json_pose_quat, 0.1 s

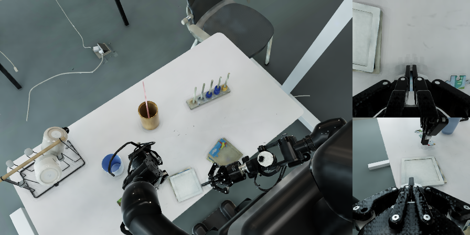R 225 42 41, 29 81 -50, 94 -34 0, 0. L 335 204 29, -14 1 -99, 6 100 0, 6. Camera 157 236 1108, 32 -24 -92, -60 -80 0
{"right": {"position": [0.225, 0.042, 0.041], "rotation": [0.285, -0.709, -0.499, -0.408], "gripper": 0.000}, "left": {"position": [0.335, 0.204, 0.029], "rotation": [0.069, -0.032, -0.997, -0.002], "gripper": 0.006}}

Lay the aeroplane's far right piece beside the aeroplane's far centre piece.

{"right": {"position": [0.227, 0.042, 0.044], "rotation": [0.287, -0.708, -0.497, -0.412]}, "left": {"position": [0.343, 0.221, 0.027], "rotation": [0.068, -0.020, -0.997, -0.001], "gripper": 0.003}}
